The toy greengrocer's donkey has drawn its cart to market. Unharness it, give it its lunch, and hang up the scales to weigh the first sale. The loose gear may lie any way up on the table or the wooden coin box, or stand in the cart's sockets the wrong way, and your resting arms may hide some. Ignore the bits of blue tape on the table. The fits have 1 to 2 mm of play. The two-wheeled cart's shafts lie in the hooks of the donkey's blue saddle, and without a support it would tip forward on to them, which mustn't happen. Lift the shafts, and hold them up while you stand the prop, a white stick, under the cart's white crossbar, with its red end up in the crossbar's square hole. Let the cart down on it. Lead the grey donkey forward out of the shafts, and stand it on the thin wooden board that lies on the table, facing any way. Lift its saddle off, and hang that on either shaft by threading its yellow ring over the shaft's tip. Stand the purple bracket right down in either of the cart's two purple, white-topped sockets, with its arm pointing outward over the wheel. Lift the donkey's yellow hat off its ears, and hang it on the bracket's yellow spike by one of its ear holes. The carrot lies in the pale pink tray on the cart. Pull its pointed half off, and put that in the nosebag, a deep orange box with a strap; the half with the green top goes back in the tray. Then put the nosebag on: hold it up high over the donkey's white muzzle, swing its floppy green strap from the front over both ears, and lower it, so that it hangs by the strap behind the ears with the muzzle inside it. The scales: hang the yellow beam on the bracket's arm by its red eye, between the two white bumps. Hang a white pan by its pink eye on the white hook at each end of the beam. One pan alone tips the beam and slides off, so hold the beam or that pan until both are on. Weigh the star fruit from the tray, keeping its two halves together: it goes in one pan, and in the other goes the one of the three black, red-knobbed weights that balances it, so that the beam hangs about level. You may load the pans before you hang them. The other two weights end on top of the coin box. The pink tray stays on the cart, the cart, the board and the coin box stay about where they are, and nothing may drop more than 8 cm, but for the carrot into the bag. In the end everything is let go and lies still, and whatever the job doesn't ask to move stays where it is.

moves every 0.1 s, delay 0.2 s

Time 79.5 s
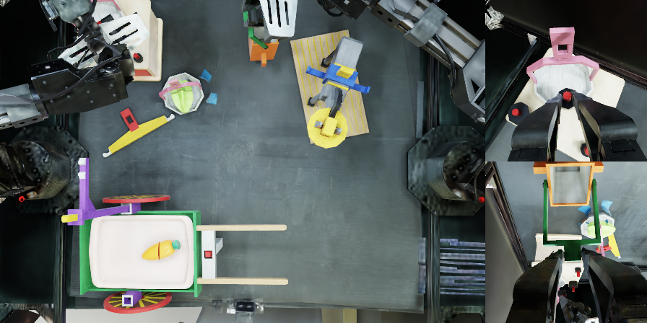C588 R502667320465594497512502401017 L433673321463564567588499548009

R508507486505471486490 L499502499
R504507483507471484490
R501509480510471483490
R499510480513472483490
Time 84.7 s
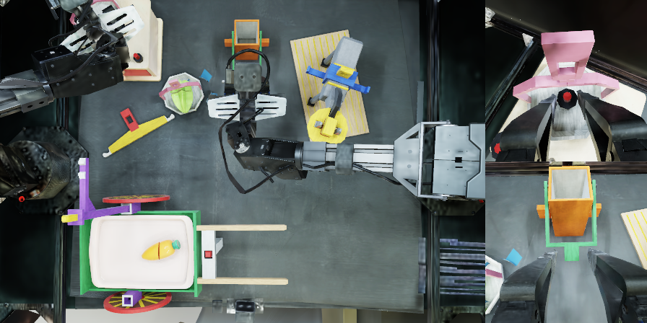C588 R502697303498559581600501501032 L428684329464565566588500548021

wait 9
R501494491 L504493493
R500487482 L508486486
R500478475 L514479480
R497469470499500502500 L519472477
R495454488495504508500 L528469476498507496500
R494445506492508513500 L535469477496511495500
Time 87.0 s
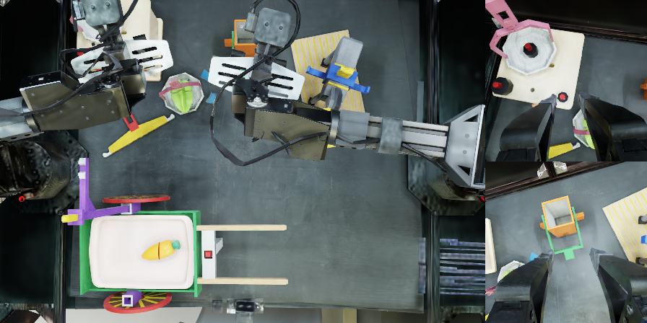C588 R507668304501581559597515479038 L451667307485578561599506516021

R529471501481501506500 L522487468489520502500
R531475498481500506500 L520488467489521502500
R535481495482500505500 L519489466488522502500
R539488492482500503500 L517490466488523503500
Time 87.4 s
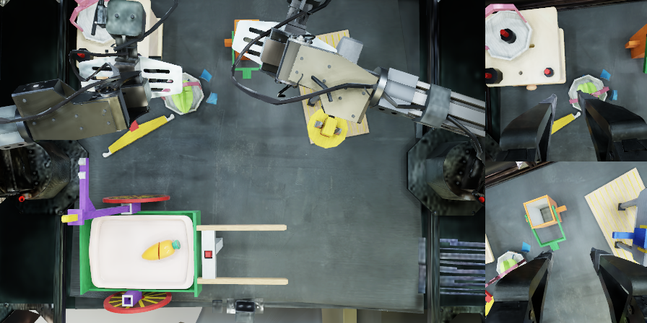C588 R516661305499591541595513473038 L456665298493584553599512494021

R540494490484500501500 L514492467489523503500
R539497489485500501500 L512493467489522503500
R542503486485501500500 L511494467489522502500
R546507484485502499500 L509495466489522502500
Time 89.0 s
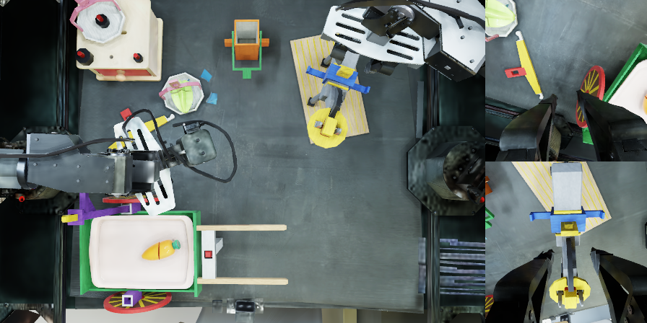C588 R548660296500600501594500467038 L459671252496600506533507406021

L483516462494520509500
L486513469495516507500
L493507481496509504500
L497503490497504501500
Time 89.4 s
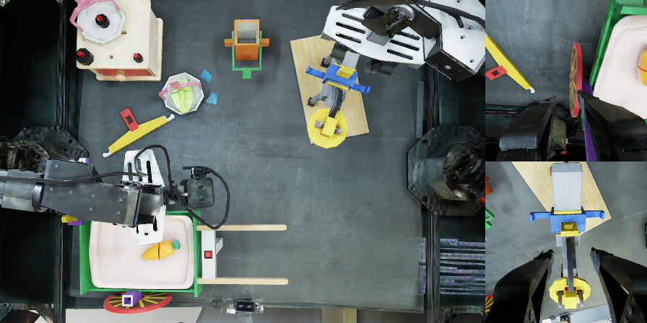C588 R548660296500600501594500467038 L453677240486599502508503400021

L499500494
L500499495
L501499495
L501499495
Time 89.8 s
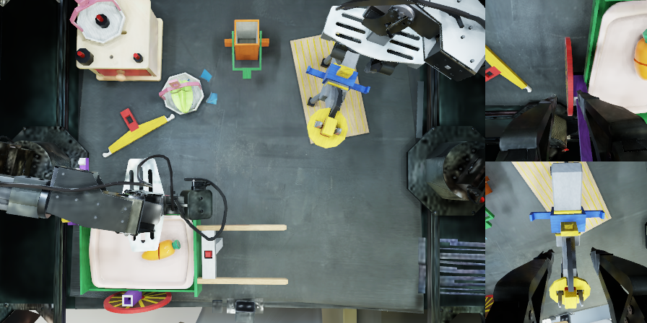C588 R548660296500600501594500467038 L452678238483599501504501400021

L500499496
L500498497
L500498498
hold
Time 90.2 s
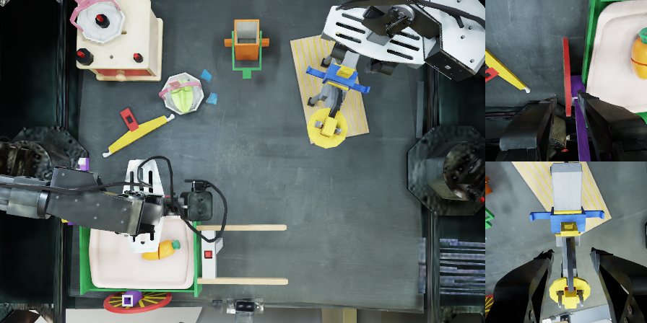C588 R548660296500600501594500467038 L452678237483599500503500400021

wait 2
R499509501 L499506500
R499518501 L498513500
R501530500 L496521499
R501537500 L494526499
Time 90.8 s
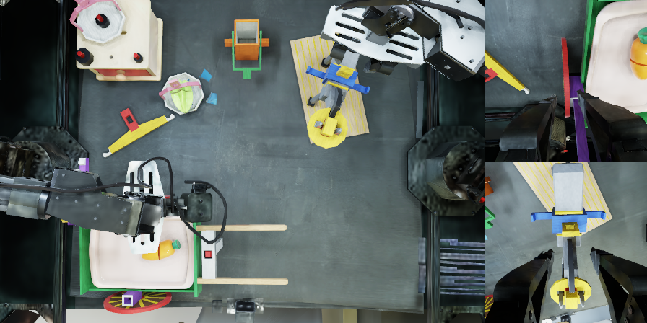C588 R547662297500600501594501467038 L452680236484599499503500400021

R501535500 L495524500
R501530500 L496521500
R502520499 L497514500
R502513499 L497509501
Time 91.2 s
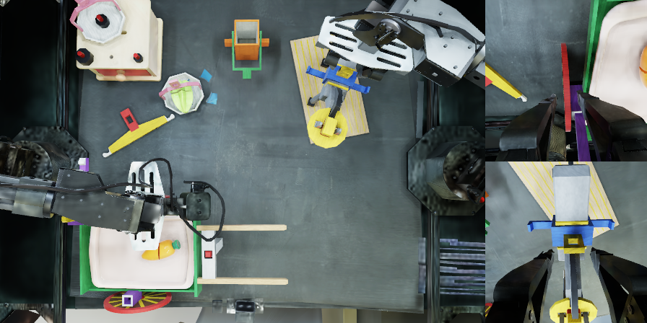C588 R547671297499600502594502466038 L451686236485599499502500400021

R502508499 L498506500
R502508499 L498505500
R502508499 L498504500
R502507499 L498504500
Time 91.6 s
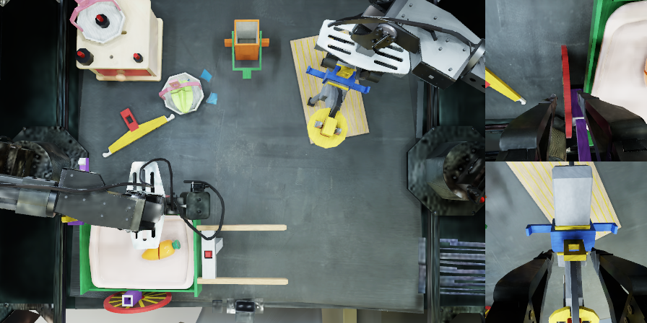C588 R547673297499600502594502466038 L451688236485599499502500400021

R501505499 L498503500
R501503499 L499502500
R500502500
R500501500500500500493 L500500500500500501493
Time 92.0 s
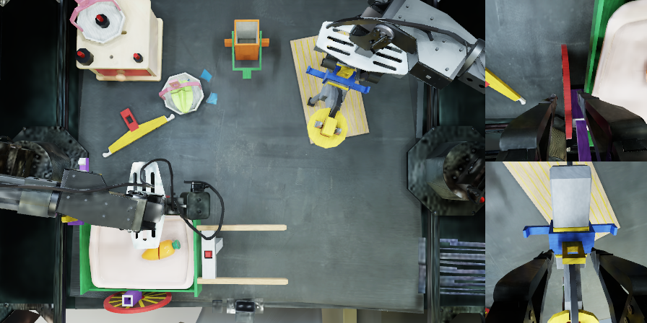C588 R548674297500600501594500466038 L450689236484599499502500400021

R500500500500500500493 L500500500500500501493
hold
hold
hold
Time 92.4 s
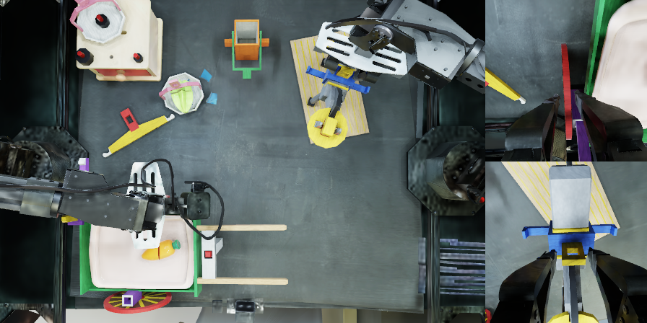C588 R548675297500600501594500466032 L450689236483599500502500400015

hold
R500500500500500501480 L501499500500500499486
R500500500500500501480 L501499500500500499486
R500499500500500500489 L501500500500500499494
R500499500500500500489 L502499500500500499494
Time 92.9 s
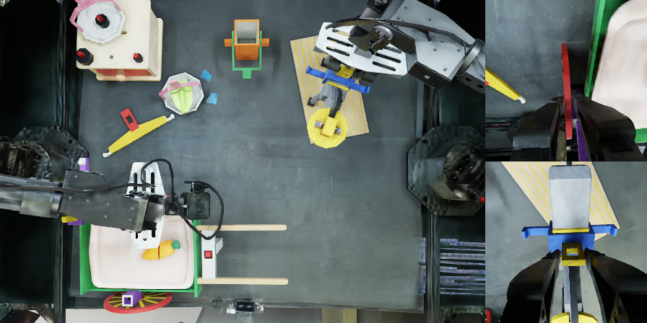C588 R548675297500600501594500466024 L450689236483598500502500400007

R500499500500500500489 L501500500500500500494
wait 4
R500490500
R500480500
R499472501
R498467501
R499462501
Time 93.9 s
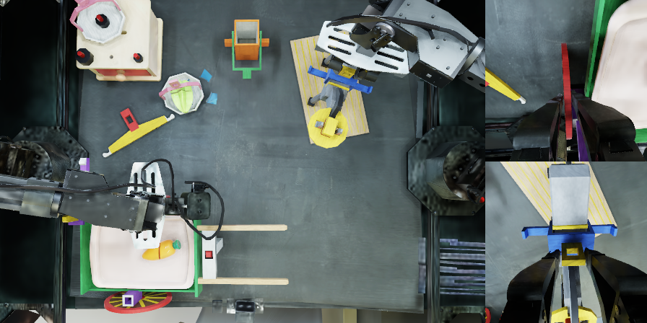C588 R548672296501600500594499466024 L450689236483599500502500400007

R499459501
R501457499
R503454497501498502490
R515457488501491501490
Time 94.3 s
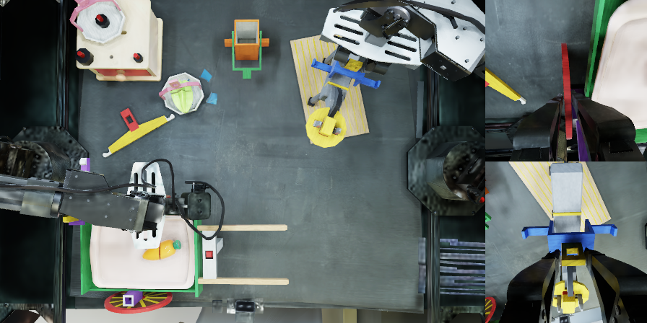C588 R548660296501600500594499467024 L450689236483599500502500400007

R524460480501486501490
R529464472500482501490
R530468468500480501490
R524475458500475500490
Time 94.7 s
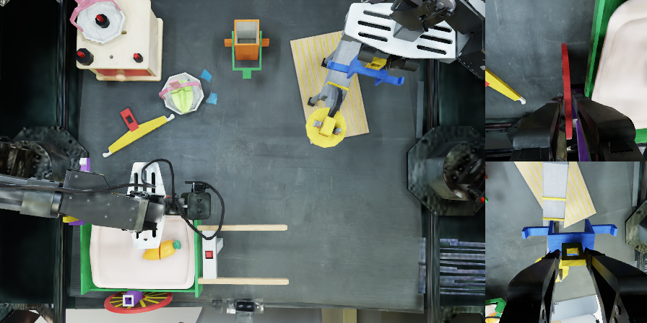C588 R556645291501600500598499481024 L450689236483599500502500400007

R518483449499472499490
R511493441498469498490
R507498439498468498490
R501504439498468498490
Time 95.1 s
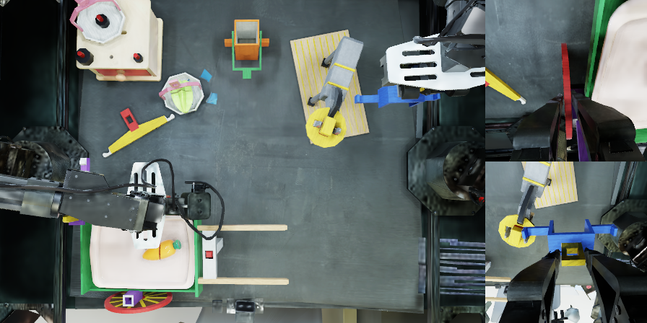C588 R564637275501600500599499513024 L450689236483599500502500400007

R498507440498468498490
R493514441498469497490
R488519443498470497490
R483523445499471498490
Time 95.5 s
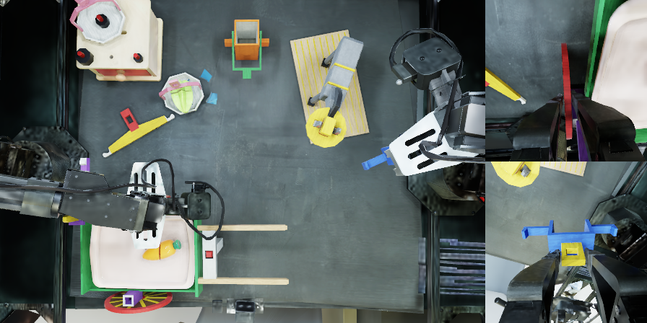C588 R564638254502600499587499550024 L450689236483599500502500400007

R480527447499473498490
R478529448499473498490
R478530449499474498490
R478532450499475497490
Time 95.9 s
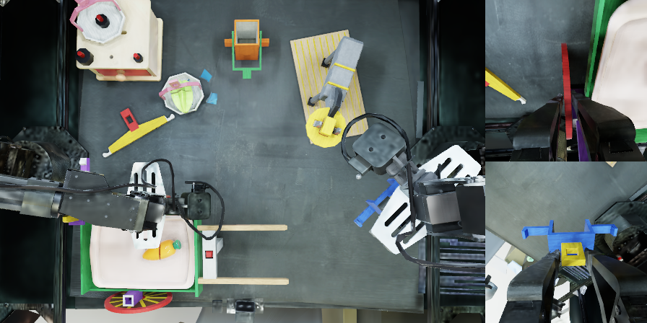C588 R558646235504600499565499576024 L450689236483599500502500400007

R477532450499475498490
R477530456499478499490
R477527461499480499490
R477525466499482500490
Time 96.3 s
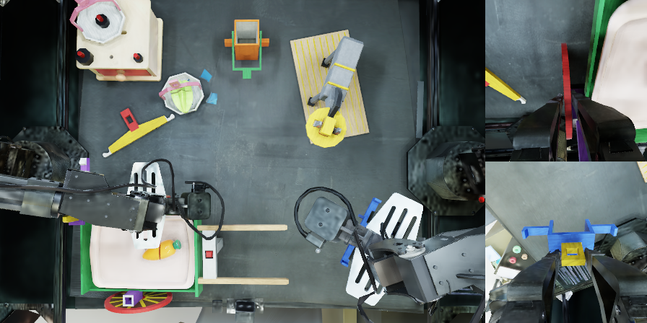C588 R552656221507600499543498590024 L450689236483599500502500400007

R476525468498483500490
R476526470498484500490
R476526471499485501490
R476526470499485501490
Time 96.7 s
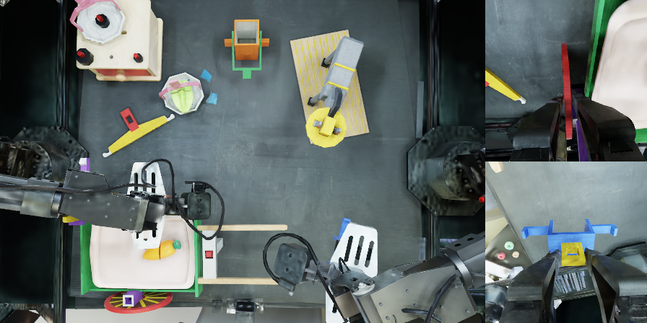C588 R543667210509600500519498598024 L450689236483599500502500400007

R477525471499484501490
R478519476498488501490
R479515481498492501490
R479510487499496501490
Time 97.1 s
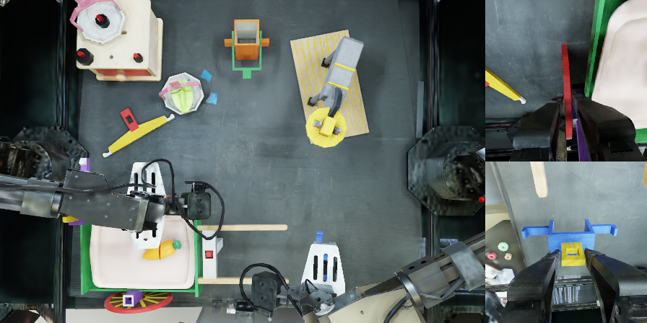C588 R536675203510600501504499600024 L450689236483599500502500400007

R479507490
R479505492
R480505493
R486501496
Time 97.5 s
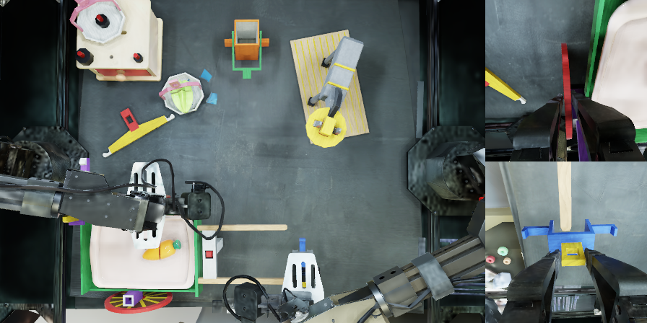C588 R529681199510599501498499600024 L450689236483599500502500400007

R493498498
R496497498
R497496498
R497496498
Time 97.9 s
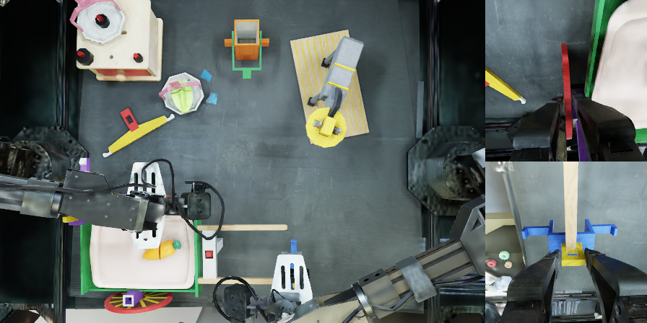C588 R526682198510599501498499600024 L450689236483599500502500400007

R498496498
R498497498
R499498499
R499498499
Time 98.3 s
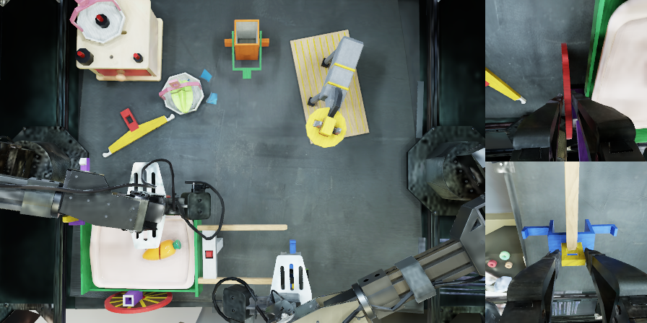C588 R526682198510600501498499600024 L450689236483599500502500400007

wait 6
R499500500
R498500499
R496500499
R495501500
R495503501
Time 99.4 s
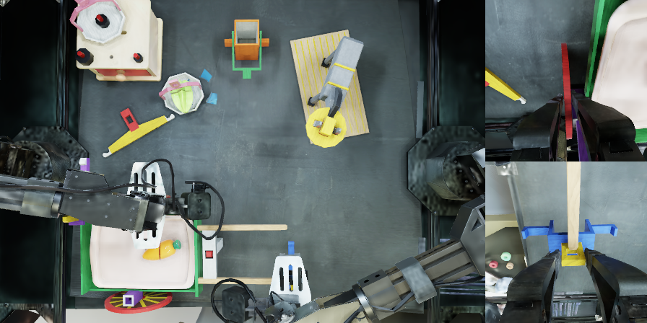C588 R525681197508600500498500600024 L450689236483599500502500400007

R494503501
R493502502
R493502502
R495502501
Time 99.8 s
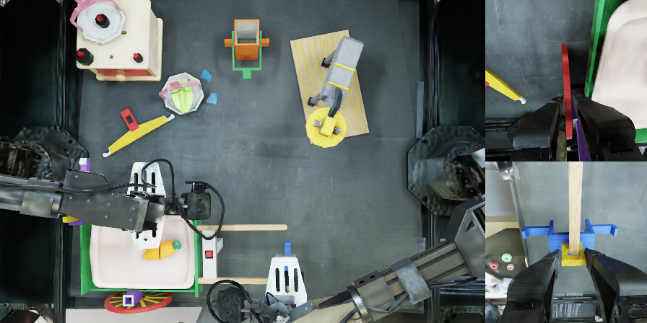C588 R523681197509600500498500600024 L450689236483598500502500400007

R497501501
R499501502
R499501502
hold
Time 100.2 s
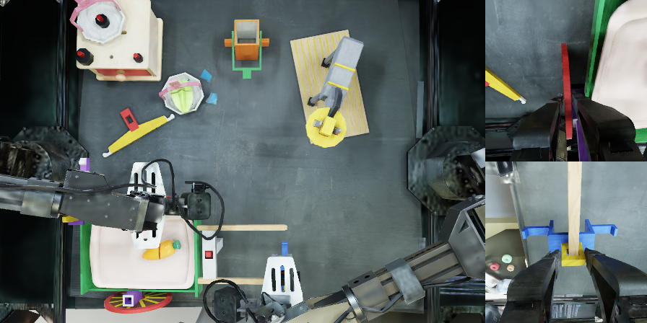C588 R522681197509600500498500600024 L450689236483598500502500400007

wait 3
R494501500
R489501499
R486502500
R485501500
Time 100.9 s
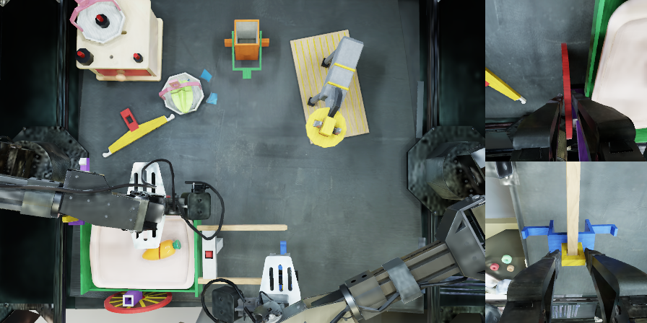C588 R520681197509600500498500600024 L450689236483598500502500400007

R490501500
R495500500
hold
hold
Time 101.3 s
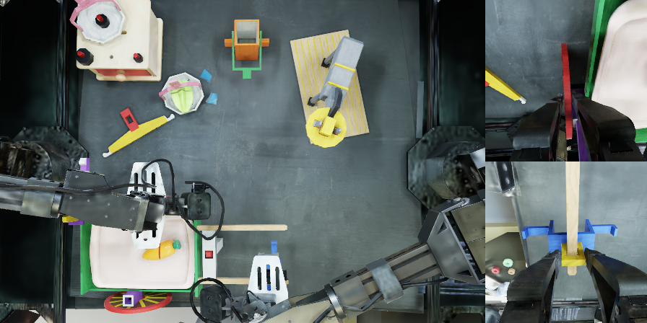C588 R516682198509600500498500600024 L450689236483598500502500400007

hold
hold
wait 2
R501500499500499500514 L500500500500500500517
R501500499500499500513 L500500500500500499517
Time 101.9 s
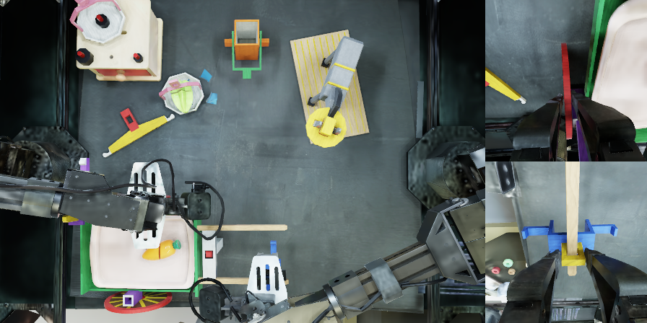C588 R516682197509600500498500600024 L450689236483598500502500400007

R500500499500500501509 L500500500500500500513
hold
hold
hold
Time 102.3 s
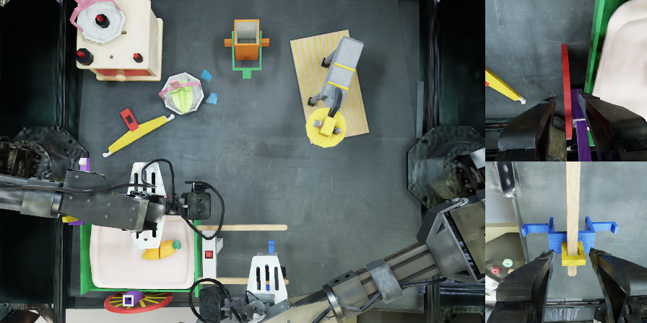C588 R515682197508600500498500600035 L450689236483599500502500400023

hold
hold
R502499501
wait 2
R501498500
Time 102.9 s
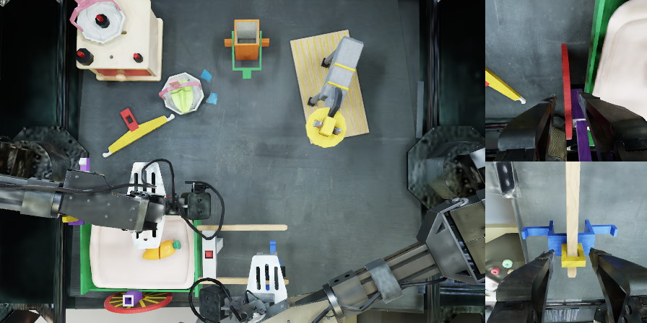C588 R516682198509600501498500600035 L450689236483599500502500400023

hold
hold
hold
hold
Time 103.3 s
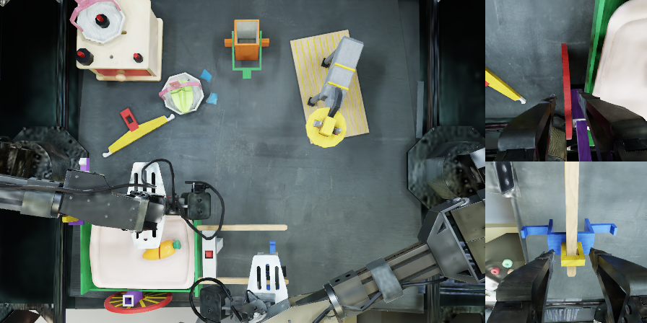C588 R516682198509600501498500600035 L450689236483599500502500400023

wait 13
R499490499
R498479499
R496467502499502502500
R495462505498505503500
R495459515495512507505 L502490500
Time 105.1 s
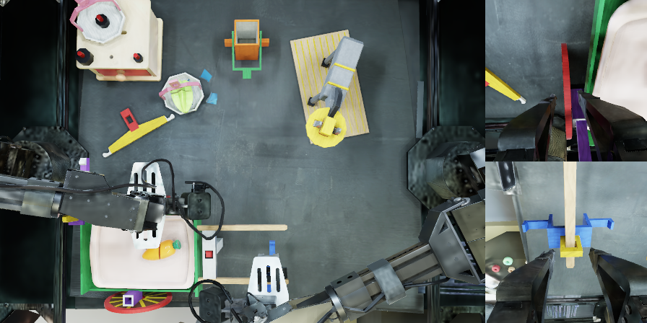C588 R516677198509600501499499600035 L450689236483598500502500400023

R495455522493518511505 L503481500
R495458527493520512506 L507472497500499498500
R497465526493518510500 L510468494500499497500
R499471523493517509505 L516468482500497493508
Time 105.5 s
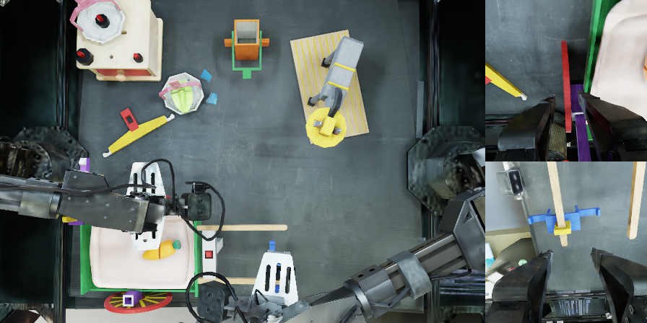C588 R515662203497600494516506598041 L451685236482598500502500400023

R499472522493516509500 L520471471500495490508
R499472523493516509500 L521475462501494487511
R499472523493517509500 L520479459501493485508
R499472524492517509500 L514486456501492483511
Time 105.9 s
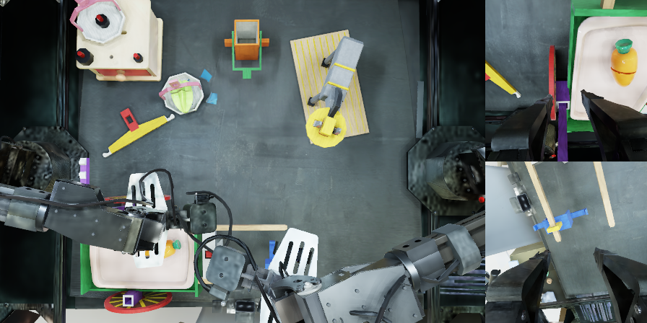C588 R515652209485598488532516593046 L456676230490600500508500400032

R500472524492517509500 L509491455501490481508
R500471525491518510500 L500497458502490479508
R500470524491518510500 L492502463502490478505
R500475521492515509500 L482511478502491481505
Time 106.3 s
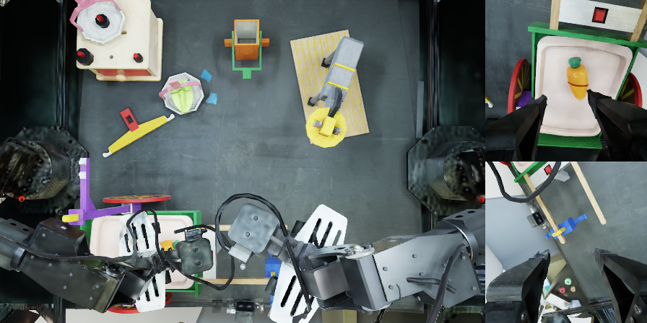C588 R516640217470594483548530582046 L461672214510599502522500402045

R500481519494513507500 L476516489502493483500
R497492511496507503500 L478516499502495487500
R496501505499503500500 L481515502502496489500
R495506502 L489510502502498493500
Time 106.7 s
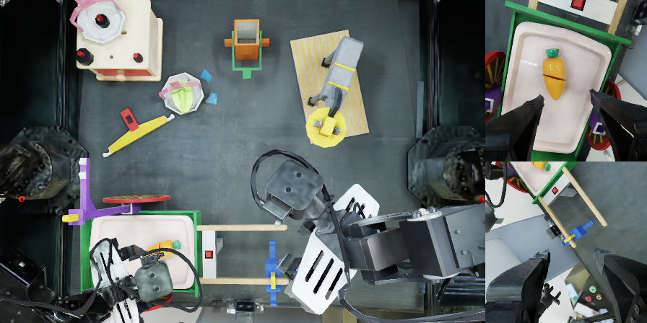C588 R518629224456588481558544568046 L454676206533594507535495406050

R495507502 L495505502502501497500
R495506502 L499502503
R495507502 L500502503
R495506502 L500502503
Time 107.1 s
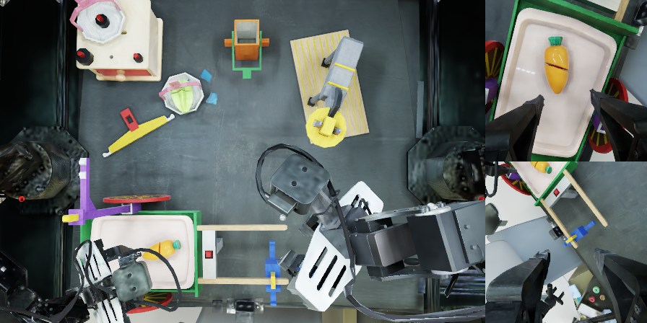C588 R517629224456588481559544568046 L451678205538592508536493407050

R496505501 L500502503
R497503501 L500501502
R498501500
hold
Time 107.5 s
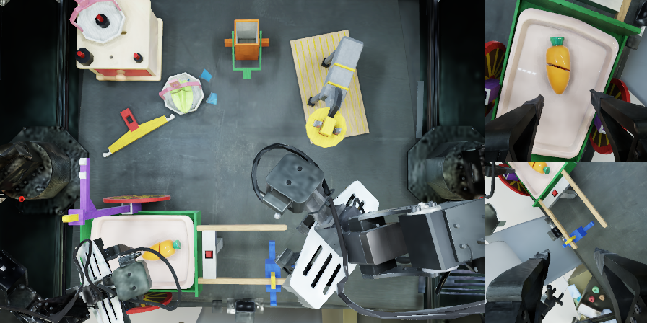C588 R517630224457588481559543568046 L451678206538592509536494407050

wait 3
L500504502
L499507505
L500510506
L502512506
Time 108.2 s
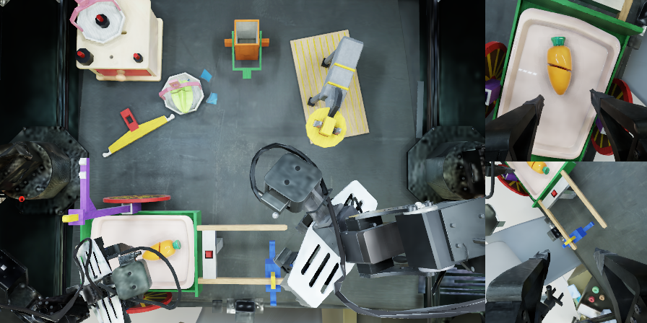C588 R516631224457588481560543568046 L450679207538592509535494407050

L508519505
L511526504
L512529504
L511528503
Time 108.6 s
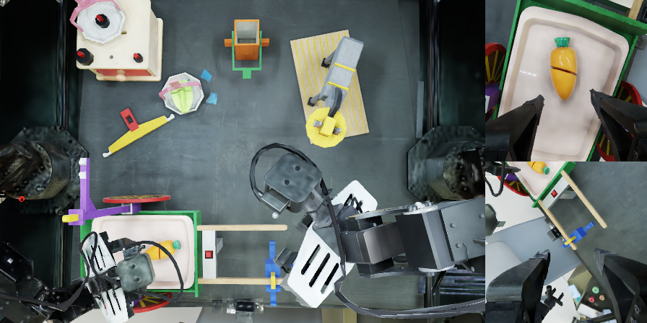C588 R516630224457588481560543568046 L452685208539592508535494406050

L507519502
L503510502
L501505502
L501504502
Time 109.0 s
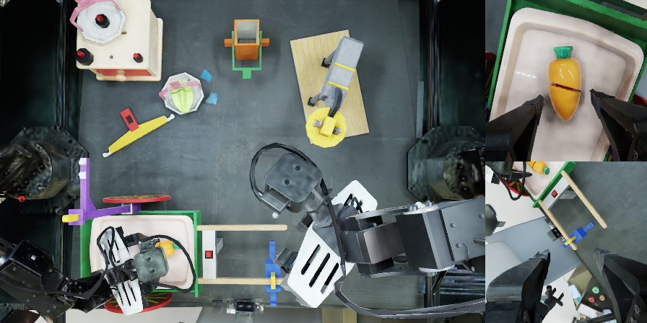C588 R516630224457588481560543568046 L455691209539592508535494406050

L501503501500500501493
L500503502500500501493
L500502501
hold
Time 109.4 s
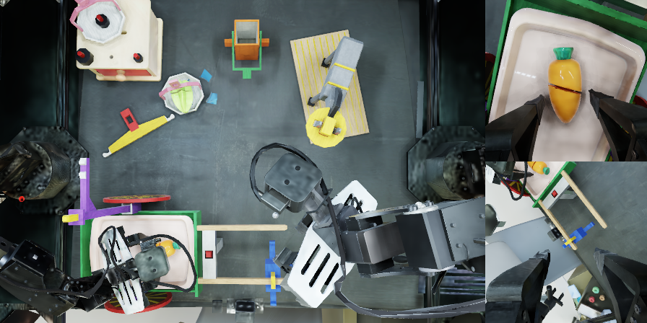C588 R516630224457588481560543568046 L455692209539592508535494406046

hold
hold
L500500500500500500493
L500500500500500500493
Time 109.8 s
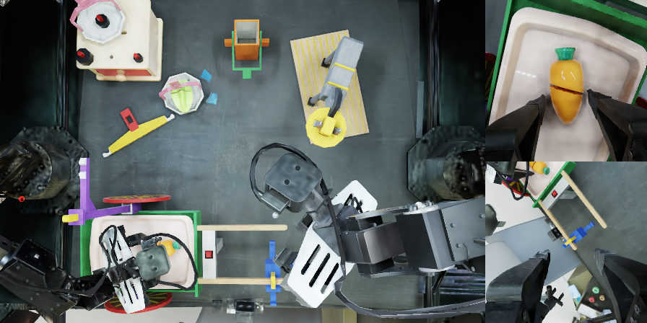C588 R516630224457588481560543568046 L455692209538592508535494406044

hold
hold
hold
hold
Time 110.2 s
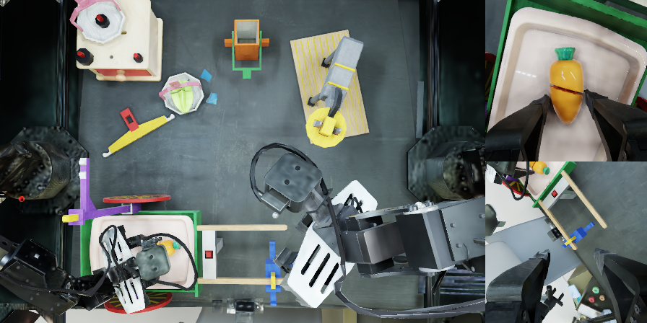C588 R516630224457588481560543568046 L455692209538592508535494406038

L500500500500500500480
L500500500500500500480
L500500500500500500487
L500500500500500500489
L500500500500500500489
